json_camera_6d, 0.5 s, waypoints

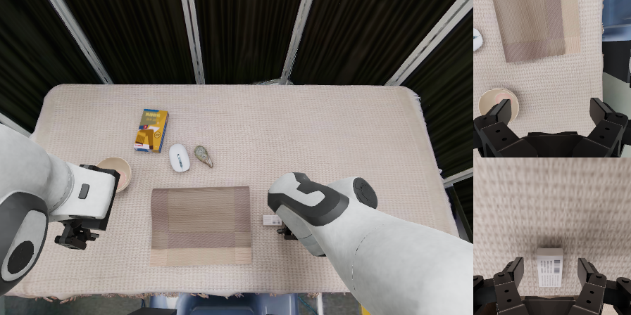R 134 188 804, -37 36 86, 0 92 -39, 60. L -278 111 538, -5 37 93, -9 92 -38, 85. Camera 842, 2 -38 -93
{"right": {"position": [0.134, 0.188, 0.804], "rotation": [0.929, 0.146, 0.339, -0.004, 0.922, -0.387], "gripper": 0.060}, "left": {"position": [-0.278, 0.111, 0.538], "rotation": [0.995, 0.099, 0.013, -0.087, 0.922, -0.378], "gripper": 0.085}}

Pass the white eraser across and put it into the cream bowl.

{"right": {"position": [0.132, 0.190, 0.811], "rotation": [0.930, 0.145, 0.337, -0.005, 0.923, -0.384], "gripper": 0.060}, "left": {"position": [-0.278, 0.111, 0.538], "rotation": [0.995, 0.099, 0.013, -0.087, 0.922, -0.378], "gripper": 0.085}}
